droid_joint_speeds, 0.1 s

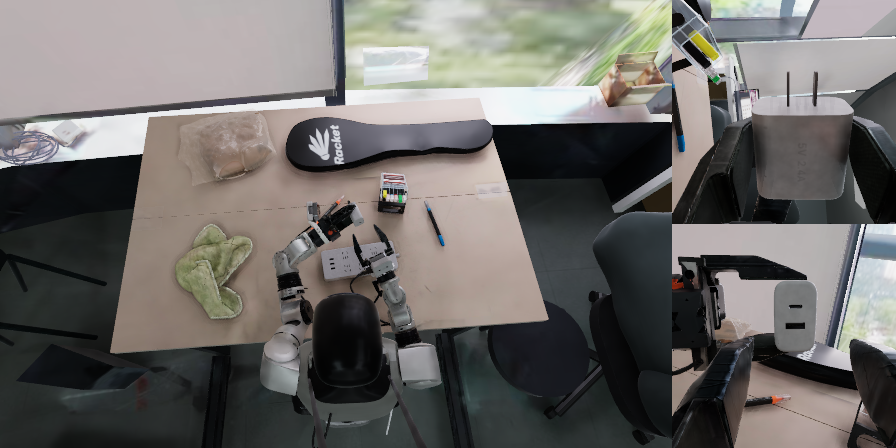R joints -9 -6 11 -21 -2 -3 8, 326 -61 160, 88 38 27, 35 -92 17, 56. L joints -54 -1 29 27 -92 68 13, 385 -31 175, 52 -84 16, -8 14 99, 48. Camera -29 13 1066, 39 0 -92, -4 -100 -2

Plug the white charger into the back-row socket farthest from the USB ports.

[-0.36, 0.14, 0.05, 0.15, -0.11, 0.24, -0.12, 0.31, 0.00, 0.00, 0.00, -0.01, -0.01, 0.01, 0.02, 0.95]
